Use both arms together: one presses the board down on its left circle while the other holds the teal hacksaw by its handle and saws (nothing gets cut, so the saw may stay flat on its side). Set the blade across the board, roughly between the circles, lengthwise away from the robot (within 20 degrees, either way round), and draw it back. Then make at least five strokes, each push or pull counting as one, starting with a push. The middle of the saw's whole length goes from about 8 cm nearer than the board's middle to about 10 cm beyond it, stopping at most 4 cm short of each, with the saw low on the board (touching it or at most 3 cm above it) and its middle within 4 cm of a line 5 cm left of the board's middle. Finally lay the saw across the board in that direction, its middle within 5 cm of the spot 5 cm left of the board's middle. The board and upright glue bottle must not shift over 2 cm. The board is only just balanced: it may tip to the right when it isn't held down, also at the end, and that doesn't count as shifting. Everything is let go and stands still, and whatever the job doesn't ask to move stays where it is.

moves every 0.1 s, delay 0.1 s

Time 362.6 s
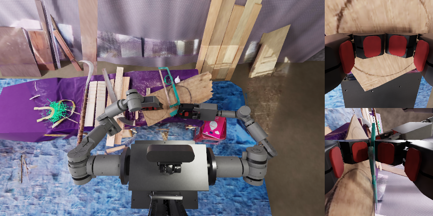C573 R524786331402515512488403522001e663754259 L483815345523597510597477498000e411747308

R500515460509501499500
R500522464511500497500
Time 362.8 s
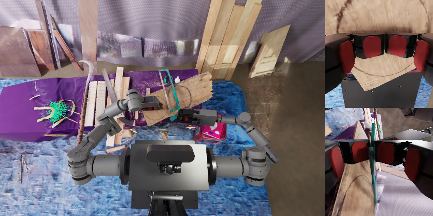C573 R524789322402515514487402515001e665754251 L483815345523597510597477498000e411747308

R501528468512500495500
R502527479512500494500
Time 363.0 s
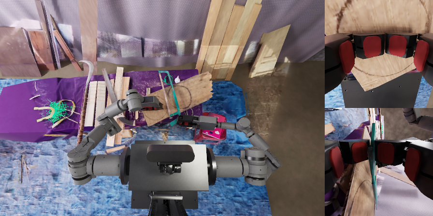C573 R524795315403517515484401506001e666754245 L483815345523597510597477498000e411747308

R502526487511500494500
R501519495508500496500
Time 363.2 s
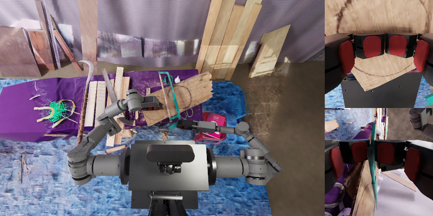C573 R524799313403519516481402500001e666754242 L483815345523597510597477498000e411747308

R501513499505500497500
R500505500
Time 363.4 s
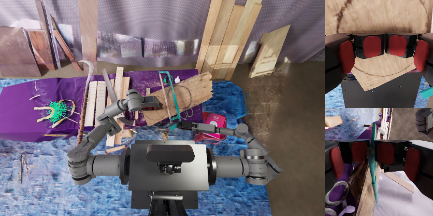C573 R525803312404521517477403494001e665754240 L483815345523597510597477498000e411747308

hold
hold
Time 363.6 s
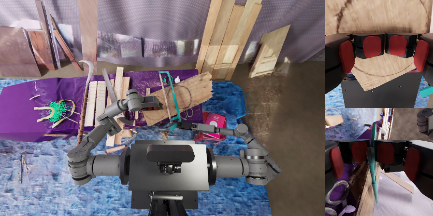C573 R524803312404522517477403494001e665754240 L483815345523597510597477498000e411747308

hold
hold
R502501500500499500540
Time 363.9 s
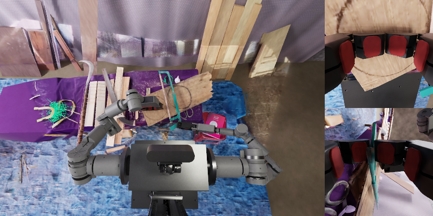C573 R524803312404522517477403494001e665754240 L483815345523597510597477498000e411747308

R504500501500500500540
R506498501500500500540
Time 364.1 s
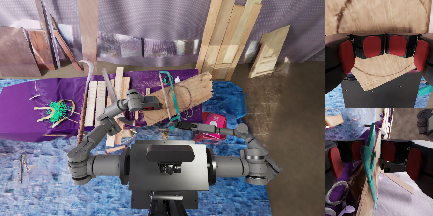C573 R525803312404522517477403494049e665754240 L483815345523597510597477498000e411747308

R508499502500500500540
R509500501499500500540
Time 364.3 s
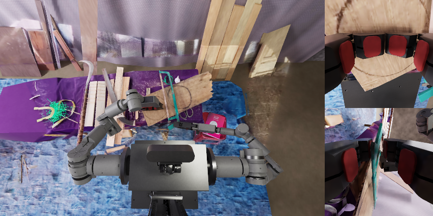C573 R526802312404521516478403493079e666754240 L483815345523597510597477498000e411747308

R510500502499500500530
R513500500500500500540 L500495500
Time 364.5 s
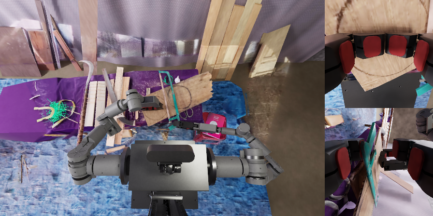C573 R528802312404521516478403494103e666753240 L483815345523597510597477498000e411747308

R516500498500500500506 L500489500
R527501494 L499476501
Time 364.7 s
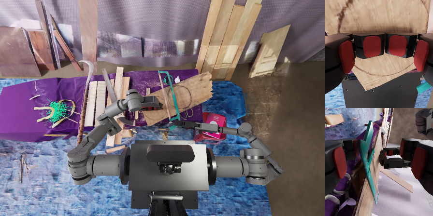C573 R532802312404521516477403493106e667752238 L482813345521597510598479499000e412746309

R537501492 L499466502
R542499493 L498458504
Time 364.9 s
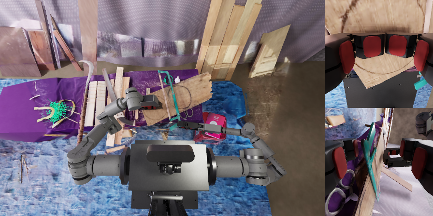C573 R540803311404521516477403493106e669749236 L482806346522597510598478499000e413742311

R544497493 L496452504
R543493494 L493449506500500500540e494456520
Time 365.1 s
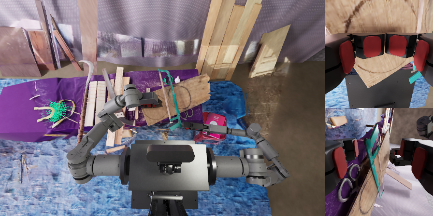C573 R549802309404521516477403493106e672746234 L481796347522597510598478499000e414735314

R540490495 L491449509500500500540e489451520
R528490498 L489452511500500500540
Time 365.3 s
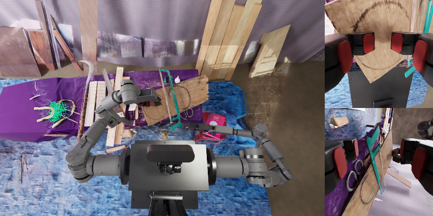C573 R558800308404521516477403493106e674743233 L479785348522597510598478499044e413726318

R518491500 L489456511500501500540
R508495500 L492467509500501500540
